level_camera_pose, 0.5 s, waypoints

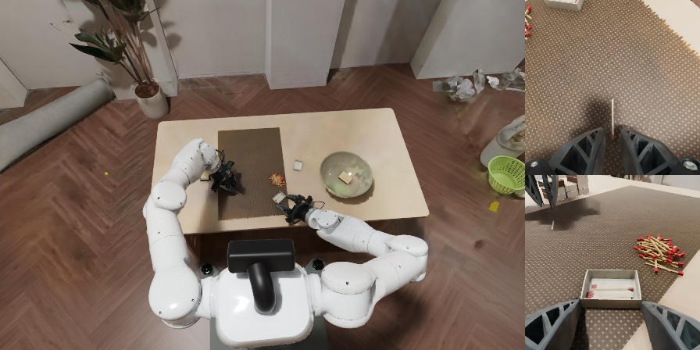R 80 1254 574, -63 47 62, 70 0 71, 49. L -134 1219 622, 42 89 -14, -49 9 -86, 11. Camera 1262, 0 87 49, 100 1 0
R520813393437547562570500571049 L467805406542589486451509414011

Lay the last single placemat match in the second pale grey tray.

R520813393437547562570500571047 L471813404543589485451509414010
